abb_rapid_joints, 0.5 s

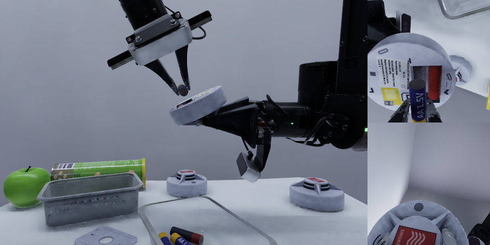R joints 13 125 43 88 -72 172, 344 -58 175, 9 100 3, -98 9 -20, 44. L joints -42 105 91 -46 5 134, 341 -14 230, 29 -40 -87, 1 91 -42, 13. Camera -46 -30 183, 100 3 -4, 3 -100 -2
T_ROB_R: MoveAbsJ [13.3,124.7,43.2,88.0,-72.3,172.5], vmax, fine, tool0;
T_ROB_R: g_MoveTo 43.8;
T_ROB_L: MoveAbsJ [-42.1,104.8,90.9,-45.6,4.6,134.5], vmax, fine, tool0;
T_ROB_L: g_MoveTo 12.8;

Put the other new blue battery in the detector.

T_ROB_R: g_MoveTo 0.0;
T_ROB_L: MoveAbsJ [-42.5,105.5,88.5,-41.8,4.0,133.8], vmax, fine, tool0;
T_ROB_L: g_MoveTo 0.0;
